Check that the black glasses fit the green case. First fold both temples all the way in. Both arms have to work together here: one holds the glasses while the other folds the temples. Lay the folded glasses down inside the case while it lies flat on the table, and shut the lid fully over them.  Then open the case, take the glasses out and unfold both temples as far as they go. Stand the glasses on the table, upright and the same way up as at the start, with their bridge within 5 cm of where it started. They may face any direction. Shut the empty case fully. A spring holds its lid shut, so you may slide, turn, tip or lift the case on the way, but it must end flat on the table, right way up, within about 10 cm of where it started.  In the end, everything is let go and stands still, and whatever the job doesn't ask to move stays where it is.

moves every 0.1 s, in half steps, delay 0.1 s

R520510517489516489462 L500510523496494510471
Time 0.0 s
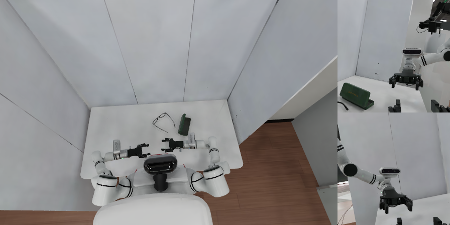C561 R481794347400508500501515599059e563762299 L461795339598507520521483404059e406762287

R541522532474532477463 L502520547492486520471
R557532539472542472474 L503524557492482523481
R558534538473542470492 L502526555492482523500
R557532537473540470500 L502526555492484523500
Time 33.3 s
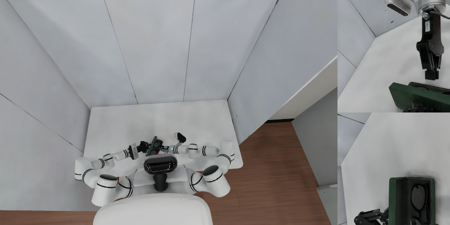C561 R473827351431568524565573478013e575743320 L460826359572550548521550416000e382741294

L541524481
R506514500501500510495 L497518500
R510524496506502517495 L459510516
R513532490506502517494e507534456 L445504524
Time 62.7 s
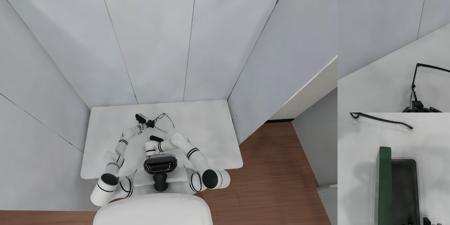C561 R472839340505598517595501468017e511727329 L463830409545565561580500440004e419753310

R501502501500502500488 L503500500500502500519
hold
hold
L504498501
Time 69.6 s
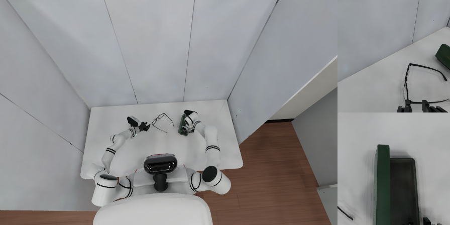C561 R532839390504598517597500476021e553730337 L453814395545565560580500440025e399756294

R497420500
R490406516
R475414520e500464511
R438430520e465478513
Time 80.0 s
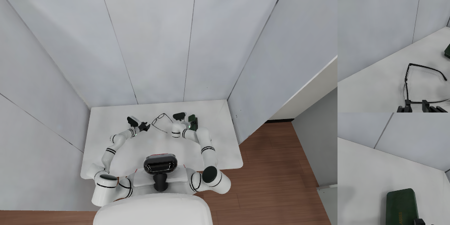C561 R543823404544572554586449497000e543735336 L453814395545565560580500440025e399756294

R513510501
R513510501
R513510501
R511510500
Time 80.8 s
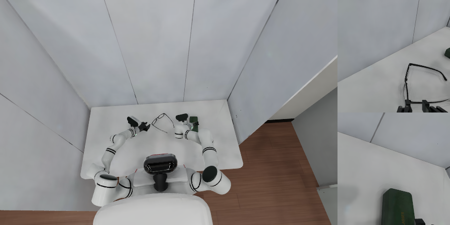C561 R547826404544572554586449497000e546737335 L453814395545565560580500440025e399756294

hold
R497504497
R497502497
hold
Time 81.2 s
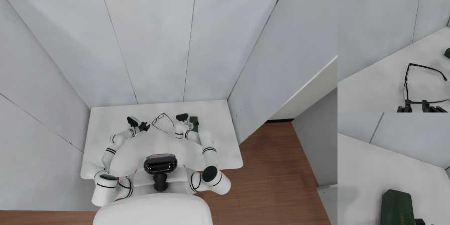C561 R547826405544572554586449497000e546737334 L453814395545565560580500440025e399756294

hold
hold
hold
R503474472499502499526
R504446445499502499526
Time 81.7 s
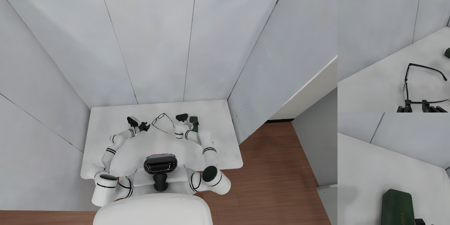C561 R547826403544572554586449498002e548737334 L453814395545565560580500440025e399756294

R513430439501502499520
R520426441501502499505
R514456466
R511482491
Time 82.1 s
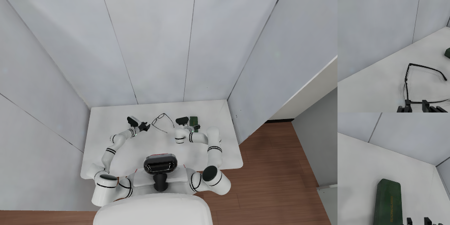C561 R547814391544572554586449498025e556732336 L453814395545565560580500440025e399756294

R504498501
hold
hold
hold
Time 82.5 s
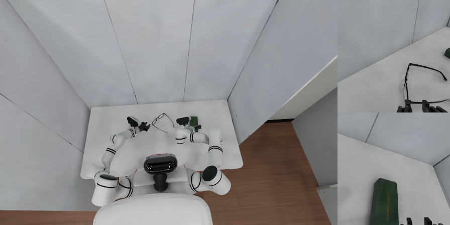C561 R548813390545572554586449497026e557731336 L453814395545565560580500440025e399756294

hold
hold
hold
hold
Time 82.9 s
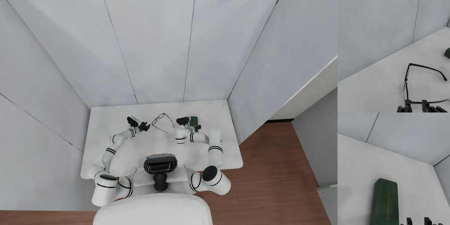C561 R548813391545572554586449497026e557731336 L453814395545565560580500440025e399756294

hold
hold
hold
hold
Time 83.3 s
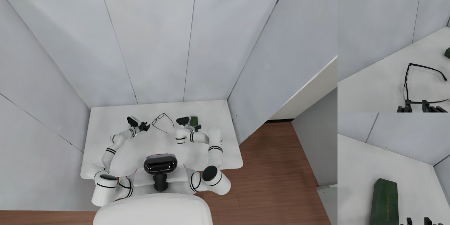C561 R548813391545572554586449497026e557731336 L453814395545565560580500440025e399756294

hold
hold
hold
hold
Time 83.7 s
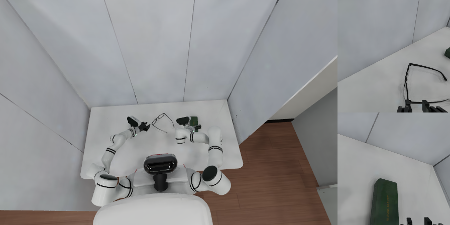C561 R548813391545572554586449497026e557731336 L453814395545565560580500440025e399756294

done
